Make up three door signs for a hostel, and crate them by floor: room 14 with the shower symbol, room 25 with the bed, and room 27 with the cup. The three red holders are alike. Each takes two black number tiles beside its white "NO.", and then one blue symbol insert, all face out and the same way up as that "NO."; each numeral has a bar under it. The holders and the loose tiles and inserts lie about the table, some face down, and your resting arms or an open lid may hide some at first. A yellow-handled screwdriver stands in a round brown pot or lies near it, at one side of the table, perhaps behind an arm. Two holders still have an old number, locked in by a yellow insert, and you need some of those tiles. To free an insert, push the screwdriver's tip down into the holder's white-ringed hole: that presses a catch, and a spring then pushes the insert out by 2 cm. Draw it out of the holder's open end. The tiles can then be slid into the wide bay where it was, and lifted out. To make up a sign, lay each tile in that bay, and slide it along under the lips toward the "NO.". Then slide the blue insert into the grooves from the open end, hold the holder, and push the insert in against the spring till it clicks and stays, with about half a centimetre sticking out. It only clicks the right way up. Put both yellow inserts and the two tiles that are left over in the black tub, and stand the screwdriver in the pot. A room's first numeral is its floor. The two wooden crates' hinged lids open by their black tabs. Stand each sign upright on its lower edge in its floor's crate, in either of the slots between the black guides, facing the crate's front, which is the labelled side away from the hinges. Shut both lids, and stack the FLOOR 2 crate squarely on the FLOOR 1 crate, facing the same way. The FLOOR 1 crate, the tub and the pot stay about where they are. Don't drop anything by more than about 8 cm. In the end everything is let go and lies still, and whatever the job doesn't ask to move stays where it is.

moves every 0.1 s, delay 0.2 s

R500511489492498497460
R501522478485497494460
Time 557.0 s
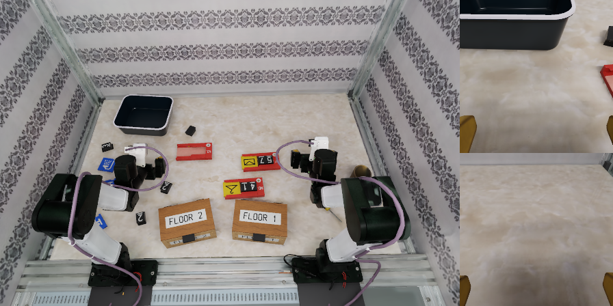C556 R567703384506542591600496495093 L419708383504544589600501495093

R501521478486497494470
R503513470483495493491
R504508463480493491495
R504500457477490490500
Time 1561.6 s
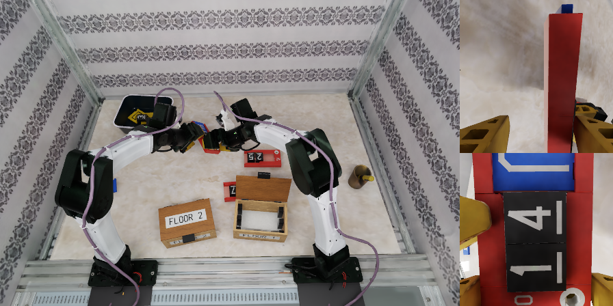C556 R477700386421561505558572538070 L467695394552571547569432526044

L502496502
hold
hold
hold
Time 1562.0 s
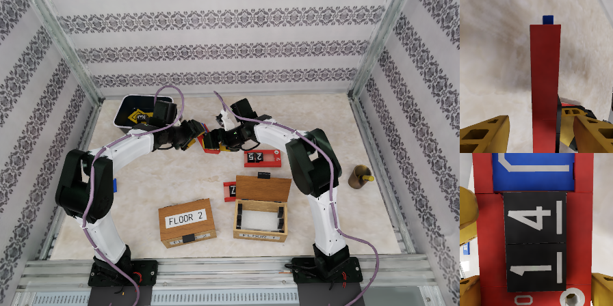C556 R477700386421561505558572538070 L468693395553570549567431526044

hold
hold
hold
L499501499500500500464
L499501499500500500464
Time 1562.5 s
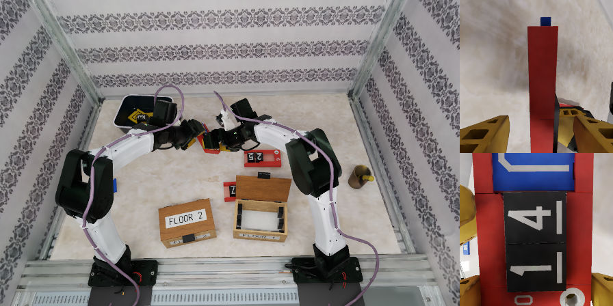C556 R477700386421561505558572538070 L468693395553570549567431526044

L499501500500500500482
L499501500500500500493
L499501499500500500493
L499501499500500500493
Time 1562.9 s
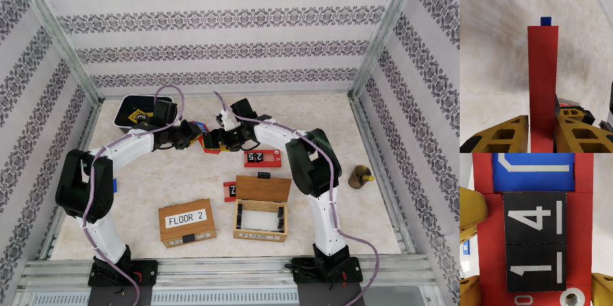C556 R477700386421561505558572538070 L468693395553570549567431526016

L500501499
L499501500
R499499500501500500522 L500501499
R499499500501500500522 L500501499
R500500500501500500515
hold
R500503501
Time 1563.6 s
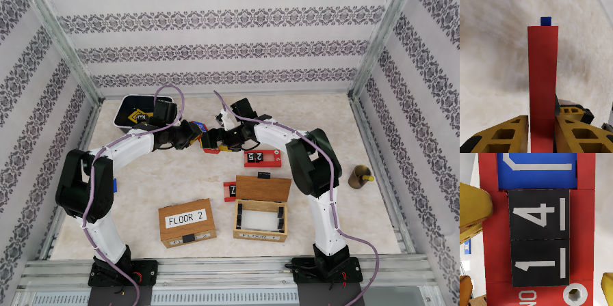C556 R477699386421561505558572539090 L468693395552570549567431527016

R500503501
R509500498499500499500
R518497495498499498500
R527490494497499498500
R533488492495500498500 L501498500
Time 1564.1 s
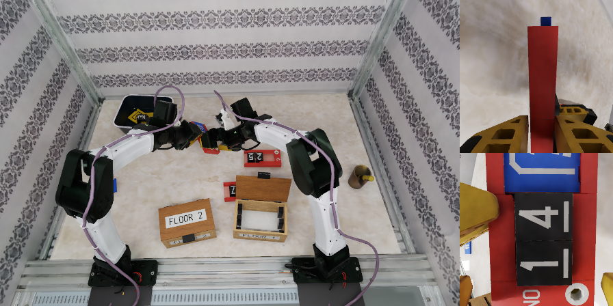C556 R477698386421561505557572540091 L468694395552570549568431527016

R534491491494501497500 L501498500
R526498489493500497500 L501498500
R521504489492501496500 L501498501
R518507491491502497500 L501498501
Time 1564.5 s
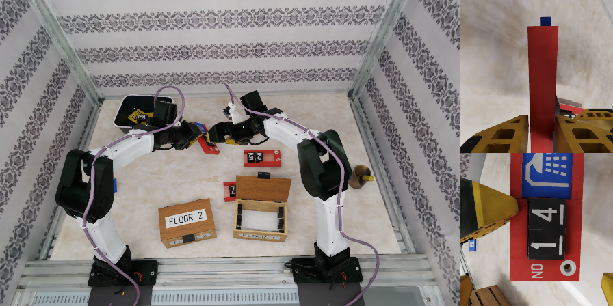C556 R484691387420559508557571542091 L468694395552570549568431527016

R516508493491502497500 L500498500
R510509494493502497500 L501498500
R504511492493501498500 L501498501
R499512492494500498500
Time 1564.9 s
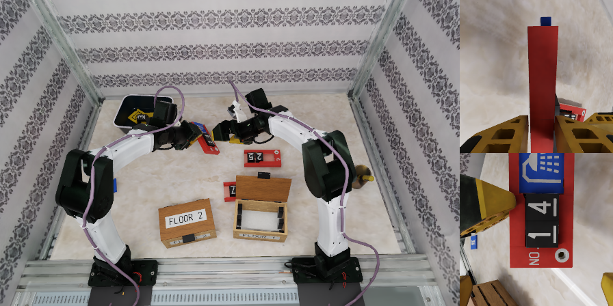C556 R488690387421560507558571540091 L468694395552570549568431527016

R499514493494501498500 L500498500
R496515493494500498500 L500498501
R495516493494500498500 L501498500
R496516493494501498500 L501498500
R498515495494501498500
R500516496494501498500
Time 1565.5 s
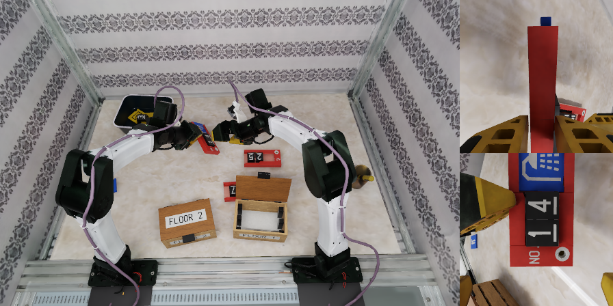C556 R487690386421560507558571540091 L468694395552570549568431527016

R500516496495501498500
R500516496495502498500
R500515496495501498500
R500512498496501498500
R500509500497501498500
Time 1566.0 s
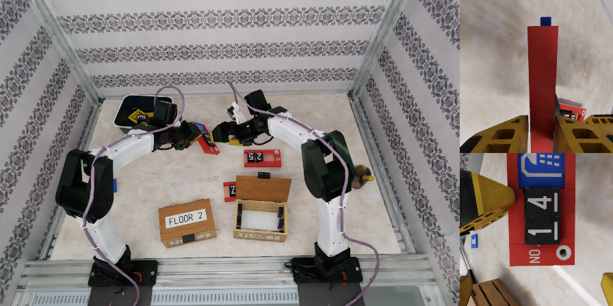C556 R487691385421561505558572538091 L468694395552570549568431527016

R500508501
R500508501
R501507501
R501504501
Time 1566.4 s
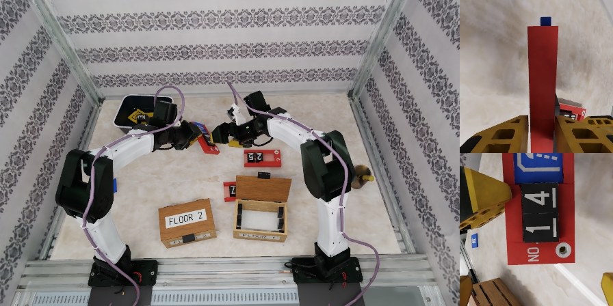C556 R487692385421561505558572537091 L468694395552570549568431527016

hold
hold
hold
hold
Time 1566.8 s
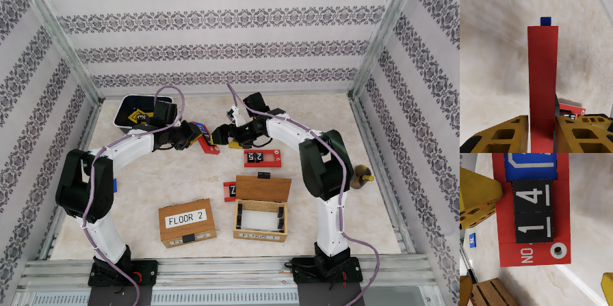C556 R487694385422562504559572536091 L468694395552570549567431527016

R500498501
R500498501
hold
hold
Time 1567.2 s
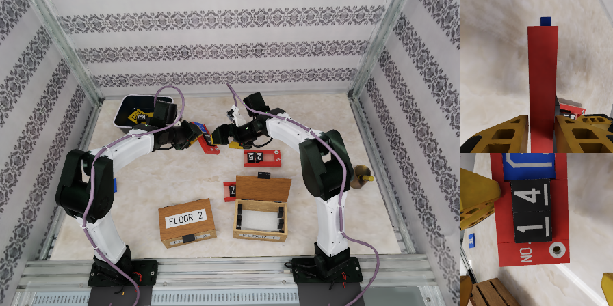C556 R487693385422562504560572535091 L468694395552570549567431527016

hold
R493502503502500502500
R485505506504500503500
R480509506504499503500
R479511506504499503500
R483509506503500503500
R487505507504500503500
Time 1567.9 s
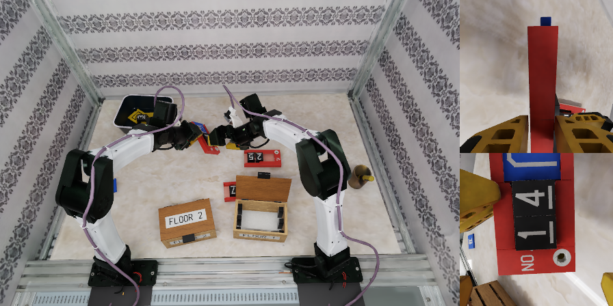C556 R483697384422562503559572536091 L468694395552570549567431527016

R490500508504501503500
R491501507504500502500
R490502505503500502500
R490502505503500502500
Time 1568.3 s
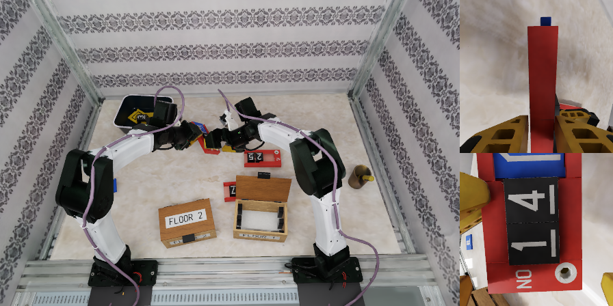C556 R480699385421562503558573536091 L468694395552570549567431527016

R490503504503500502500
R491501505503500502500
R493499506504500502500
R494498506504500502500
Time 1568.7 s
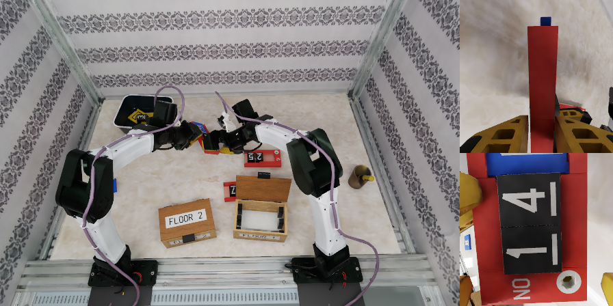C556 R478701384422562502559573536091 L468694395552570549567431527016

R496497507504501502500
R496496507504501502500
R496496506504500502500
R496496506504500502500
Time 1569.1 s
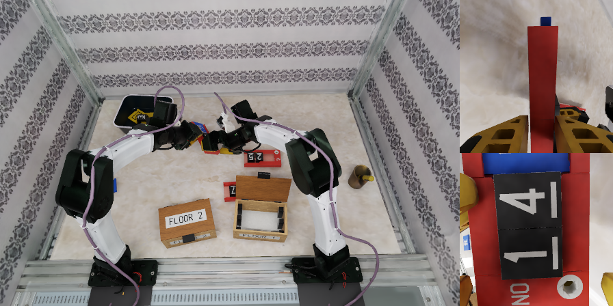C556 R478701384422562502559573536091 L468694395552570549567431527016

R496497505503500502500
R497498503
R498499502
hold
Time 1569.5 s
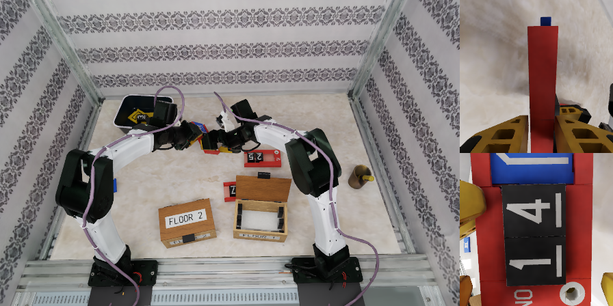C556 R477701386421561504558572538091 L468694395552570549567431527016

hold
hold
hold
R501501499500500500469
R501501499500500500469
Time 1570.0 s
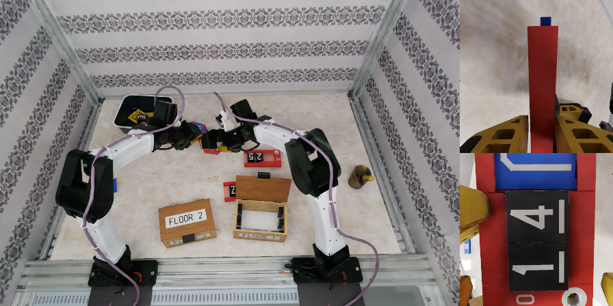C556 R477700386421561504557572538091 L468694395552570549567431527016

R501501499500500500484
R500500499499500500490
R500500499499500500490
R500500499499500500490
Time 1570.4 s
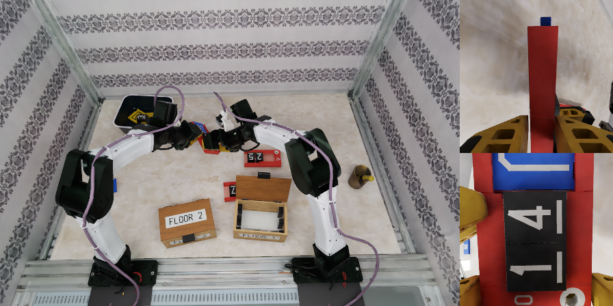C556 R477701386421561504558572538070 L468694395552570549567431527016

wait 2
L500500500500500500522
L500500500500500500522
L499501500499500500515
R500498499 L498504499
R500496499 L498506498497500501500
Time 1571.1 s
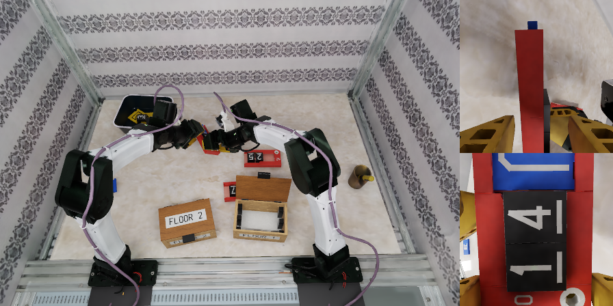C556 R477702386421561504558572537070 L468692396553568550567430525036

R500496499 L498506499497500501500
R500496499 L491503492496500502500
R500496499 L485500486494500503500
R500496500 L479490481495499503500
R500496500 L477483480497500503500
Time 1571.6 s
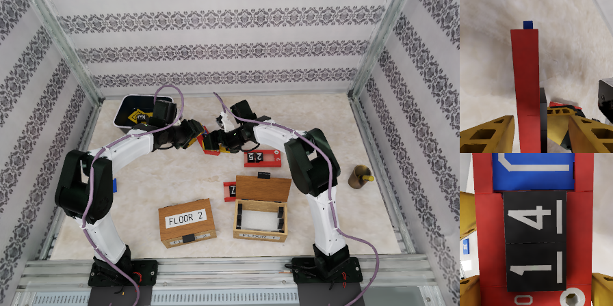C556 R477702386421561504558572537070 L468692394553570548567431526036

R500496500 L475482481498500503500
R500496500 L479492484497500503500
R500496500 L482499487498499503508
R499496500 L484503490498499503508
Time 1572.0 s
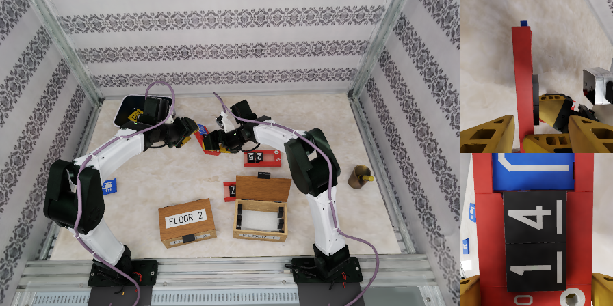C556 R477702386421562504558572536070 L464684391553569550566430526036

R499496500 L484503492499498503500
R500496500 L488509493499499504500
R500496500 L493516494497500504500
R500496500 L496521496496500504500
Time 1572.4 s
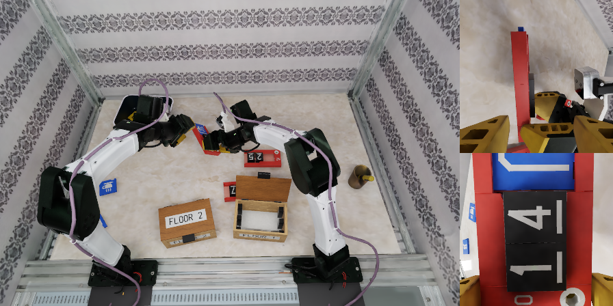C556 R477702386421562504558572536070 L461679390552567552566429525044

R499497500 L498523497496500504500
R499497500 L499525499496500504500
R499497500 L498525499496500504500
R500497500 L498525499496500504500
R500497500 L497525499496500504500
R500497500 L498525499496500504500
R500497500 L497525499496500504500
R500497500 L497522499497500504500
R500497500 L497514500499500503500
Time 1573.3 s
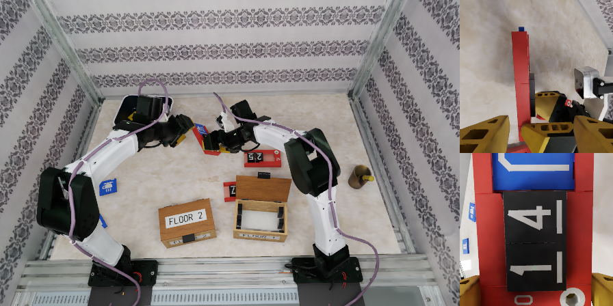C556 R477702386421562504558572537070 L461681390552568552566429526044

R500497500 L498504501
R500497500 L499499502
R500497500 L499498502
R500497500
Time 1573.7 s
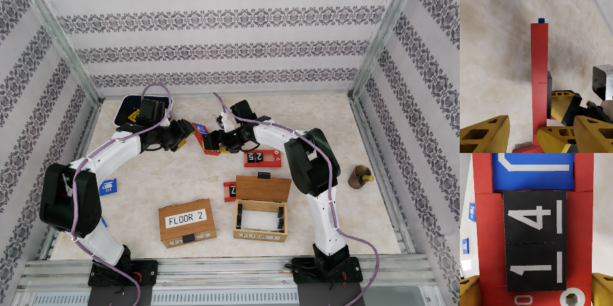C556 R477702386421562504558572537070 L461686389551570549567431528044

R500498500
hold
hold
hold
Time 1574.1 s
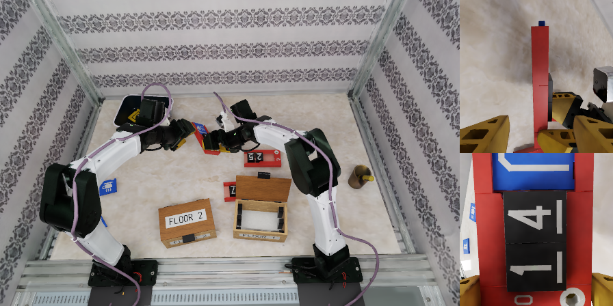C556 R477701386421561504558572537070 L461685389551570550568432527044

hold
L505503504
L510507509500500498500
L513512511
L514513512499500498500
L512508512
L510504511500499497500
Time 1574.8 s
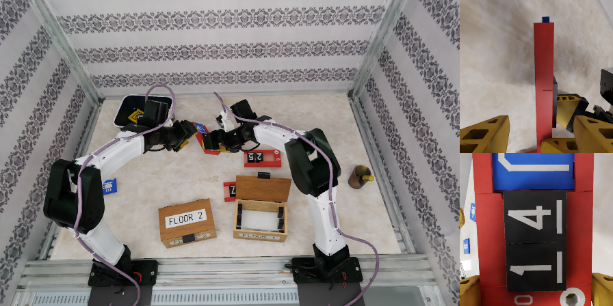C556 R477701386421561504558572537070 L464690391551571548569432526044

L507498511501499497500
L507496511501498497500
L508496510501498497500
L509497510500499497500
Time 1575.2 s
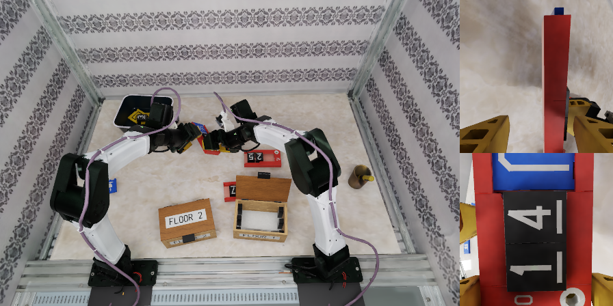C556 R477701386421561504558572537070 L465694392551572547569433527044

L509498511
L507496511
L506493510501498498500
L505490509502498498500
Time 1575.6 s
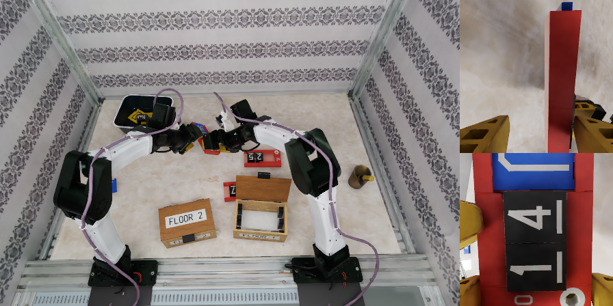C556 R477701386421561504558572537070 L466696392552572546569433528044

L505490509502498497500
L504491508501498497500
L504491508501498497500
L503492507
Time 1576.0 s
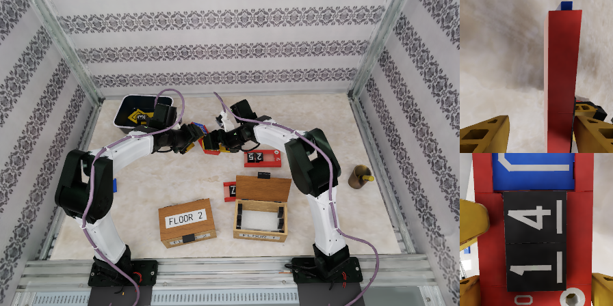C556 R477701386421561504558572537070 L467696393552572546569433527044

L502495504
L501498501
hold
hold
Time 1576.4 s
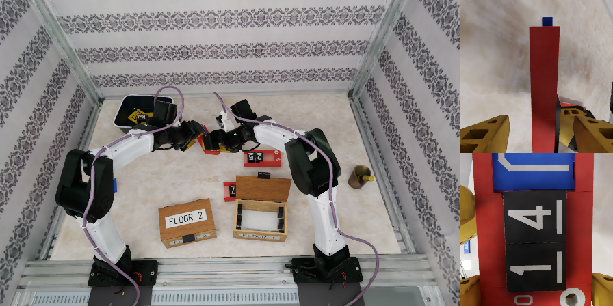C556 R477701386421561504558572537070 L467694395552570548567431528044

L500501500500500501464
L500501500500500501464
L500500500500500500481
L500501500500500501493
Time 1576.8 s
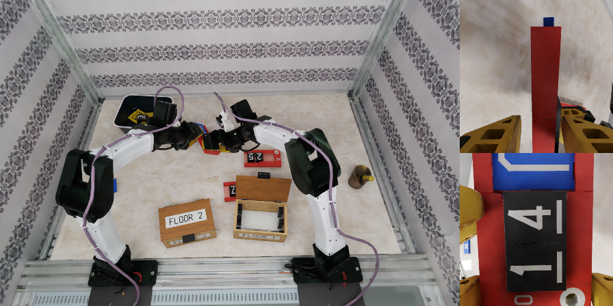C556 R477701386421561504558572537070 L468694395553570548567431528016

L500501500500500501493
L500501500500500501493
hold
hold
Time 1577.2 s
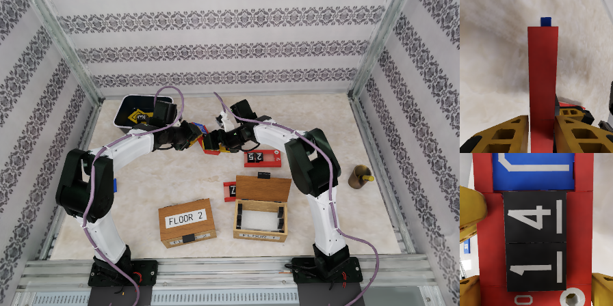C556 R477701386421561504558572537070 L468694395553570548567431528016

R500500500500500500522
R499500500500500500522
R500501500500500500515
R501502499 L500495500
R502503499 L501492500
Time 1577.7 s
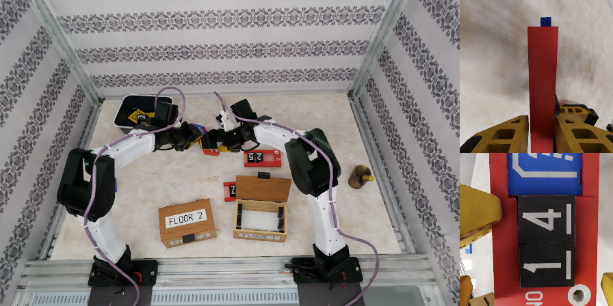C556 R477700386420560504557573539090 L467696394550572547568433530016

R502503499 L501492500
R510500496498500498500 L501492500
R519497493497499497500 L501493500
R529491492496500497500 L501493500
R534488492495500497500 L501493500
R534488493494501497500 L501493500
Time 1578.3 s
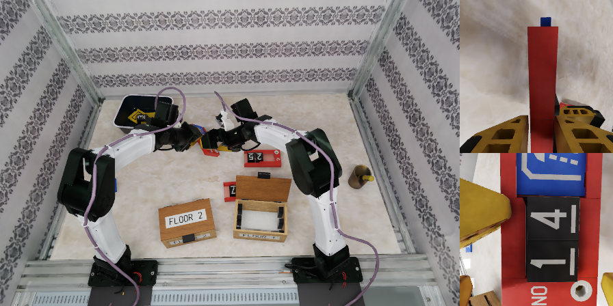C556 R479698385420560504556572540091 L467696394550572547568433530016

R526495492494500497500 L501493500
R520500492493501497500 L501493500
R517502494493502497500 L501494500
R515502496494502498500 L501495500
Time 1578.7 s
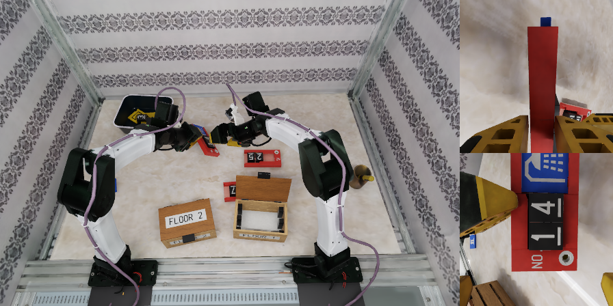C556 R486692386420560505557572540091 L467696394550572547568433530016

R510504497495502498500 L501497501
R504506496495501498500 L500499501
R499509494495500498500
R498511494495500498500
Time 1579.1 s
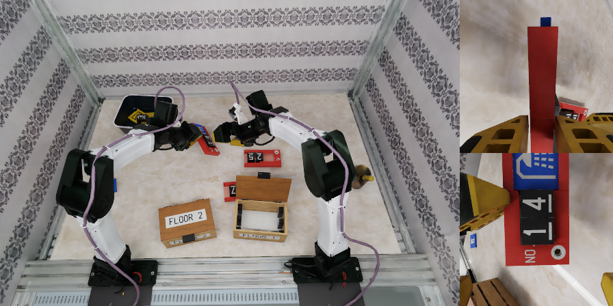C556 R488691386421561506558572538091 L468695394551571548568432529016

R496512495495500498500
R495513495495500498500
R496513495495501498500
R498513497495501498500
R499513498495501498500
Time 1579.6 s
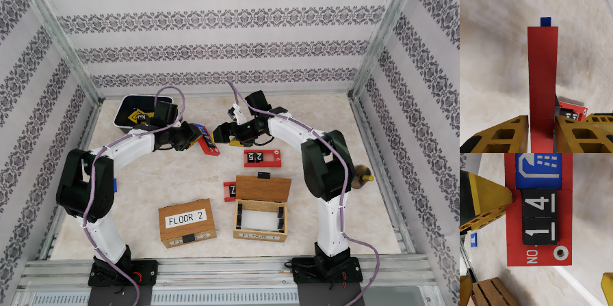C556 R487691385421561505558572539091 L468695394551571548568432529016

R500513498495501498500
R500513498496501498500
R500513498496501498500
R500512498496501498500
R500512499496501498500
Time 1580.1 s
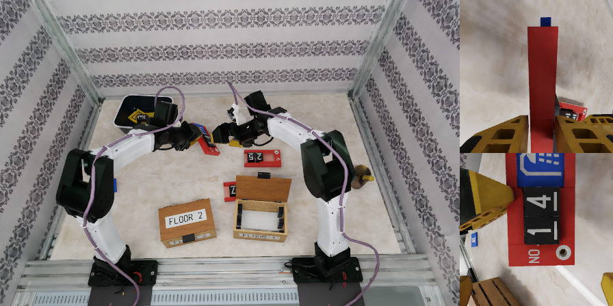C556 R487691385421561505558572538091 L468694394552571548568432528016

R501512499497501498500
R501511500497501498500
R501508500
R501504500
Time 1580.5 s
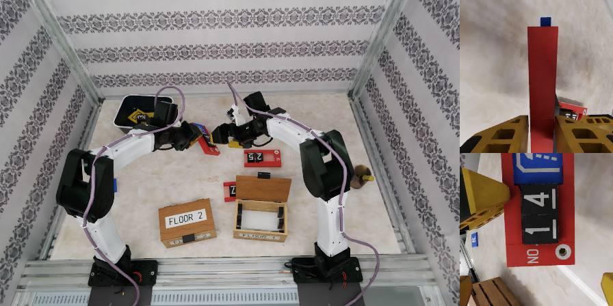C556 R487693385421561504558573536091 L468694394552571548568432528016

hold
hold
hold
R494502503502500501500
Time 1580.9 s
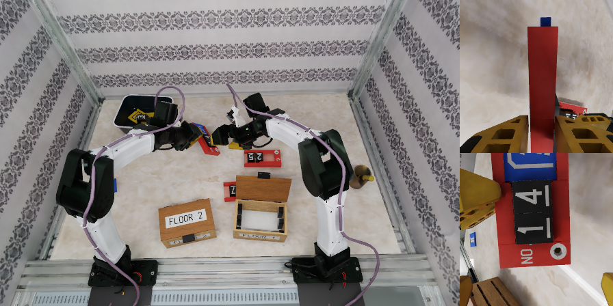C556 R487694385422562503559573535091 L468694394552571548568432528016

R486504506503500503500
R481509505503499503500
R481511506503499503500
R484509505503499502500
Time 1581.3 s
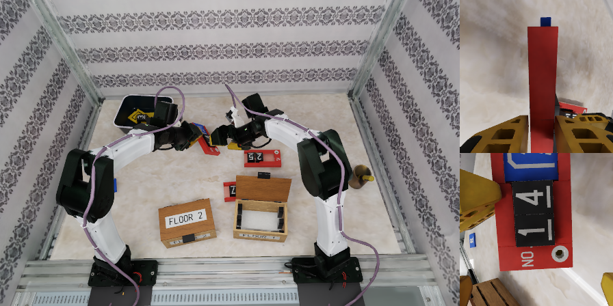C556 R485695385421562503559573535091 L468694394552571548568432528016

R487505507504500502500
R491501507504500503500
R492500507504500502500
R492501506503500502500
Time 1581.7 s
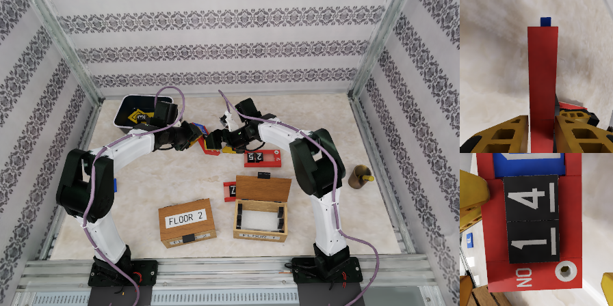C556 R480700384421561501558573536091 L468694394552571548568432528016

R491503505
R490504505
R492502505503500502500
R494499506503500502500
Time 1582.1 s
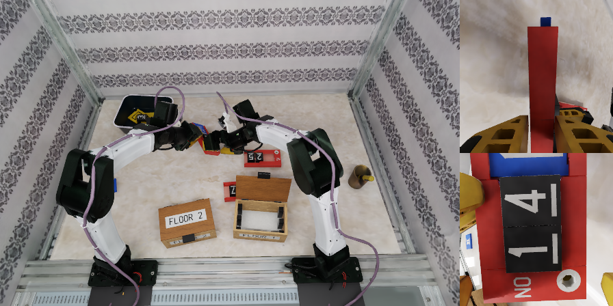C556 R479702384421562501558574535091 L468694394552571548568432528016

R496497507503500502500
R497497507503500502500
R497497507503500502500
R497495507504500502500
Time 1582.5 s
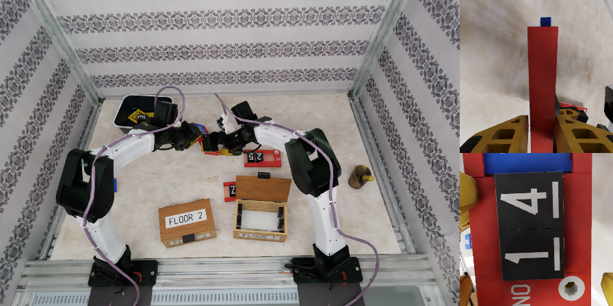C556 R478702383421561501558574535091 L468694394552571548568432528016

R497495506503500502500
R498495505503500501500
R498496504
R499496503
